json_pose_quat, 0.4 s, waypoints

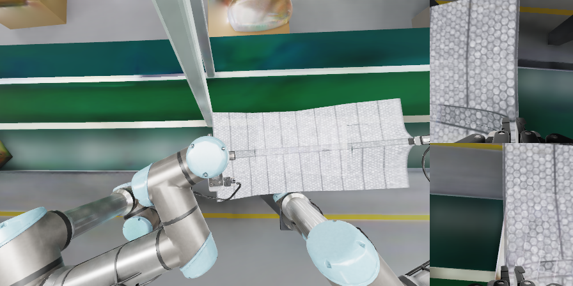R 363 -662 365, 0 1 -100, -7 100 1, 9. L 312 28 373, 1 0 -100, -8 100 0, 9. Camera 306 2 985, 9 5 -99, -1 -100 -5
{"right": {"position": [0.363, -0.662, 0.365], "rotation": [0.001, 0.037, -0.999, -0.003], "gripper": 0.009}, "left": {"position": [0.312, 0.028, 0.373], "rotation": [0.003, -0.042, 0.999, 0.001], "gripper": 0.009}}

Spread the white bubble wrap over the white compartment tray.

{"right": {"position": [0.365, -0.678, 0.338], "rotation": [0.000, 0.028, -1.000, -0.003], "gripper": 0.000}, "left": {"position": [0.328, 0.011, 0.345], "rotation": [0.003, -0.032, 0.999, 0.000], "gripper": 0.000}}
